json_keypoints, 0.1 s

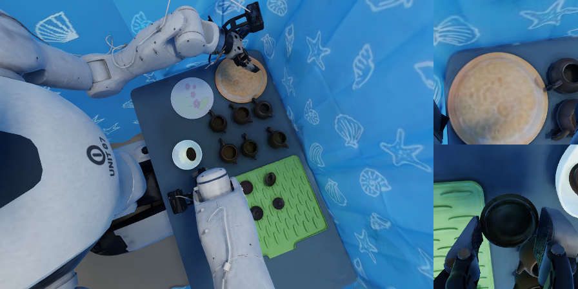R 257 -90 91, -16 16 -97, 1 99 16, 52. L 562 243 212, 81 -13 -57, -14 -99 2, 120. Camera 297 -106 821, 7 17 -98, 94 -35 1
{"right": {"points": [276.3, -109.1, 207.7, 256.9, -125.9, 85.0, 257.5, -54.6, 96.4]}, "left": {"points": [464.6, 258.6, 280.4, 551.8, 174.0, 213.0, 572.1, 312.7, 210.9]}}

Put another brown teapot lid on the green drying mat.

{"right": {"points": [283.5, -144.8, 208.1, 267.3, -142.3, 88.2, 267.6, -111.3, 92.9]}}
